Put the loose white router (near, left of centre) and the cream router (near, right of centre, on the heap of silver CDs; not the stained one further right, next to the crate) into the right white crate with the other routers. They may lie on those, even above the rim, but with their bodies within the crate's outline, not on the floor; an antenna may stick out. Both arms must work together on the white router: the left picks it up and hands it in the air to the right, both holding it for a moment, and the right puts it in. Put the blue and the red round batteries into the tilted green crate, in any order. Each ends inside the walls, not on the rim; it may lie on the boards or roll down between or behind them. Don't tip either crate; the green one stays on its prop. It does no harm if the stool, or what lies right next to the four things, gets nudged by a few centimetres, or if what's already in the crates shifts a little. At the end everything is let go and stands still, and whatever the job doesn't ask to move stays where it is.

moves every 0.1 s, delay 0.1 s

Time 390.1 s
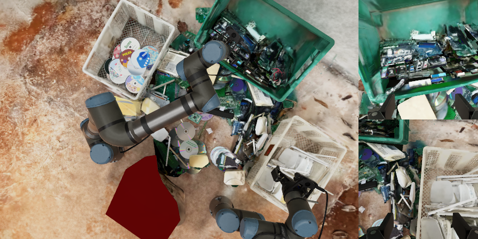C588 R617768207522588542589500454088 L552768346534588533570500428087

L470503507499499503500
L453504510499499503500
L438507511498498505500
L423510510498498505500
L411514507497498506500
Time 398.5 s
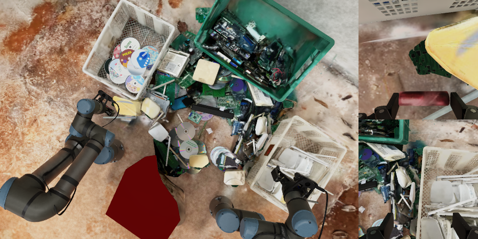C588 R617768207522588542589500454088 L386854286505600507582500442077

L519435505511505491490
L524436506513505490490
L527437506514505488490
L527437507514505488490
L529438508512505489490
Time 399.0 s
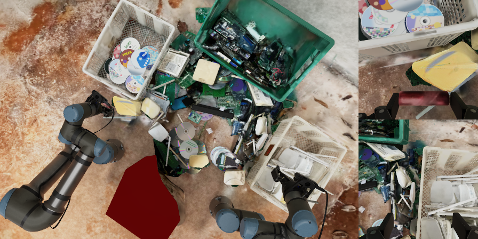C588 R617768207522588542589500454088 L395825289521595524577499437077

L531440509511505491490
L535443511509503493490
L537445513508503494490
L541448514505502496490
L543451516504502497490
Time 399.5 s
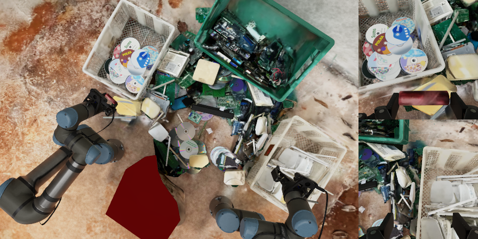C588 R617768207522588542589500454088 L410798293534587537573500432077

L546455518
L547457519
L549457519
L549458519
L548459519
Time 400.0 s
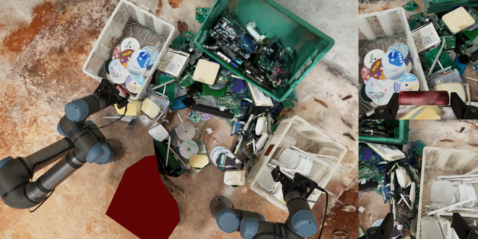C588 R617768207522588542589500454088 L431778301536585538572500431077

L547460519
L539466515
L532473513
L516486507
L507494503
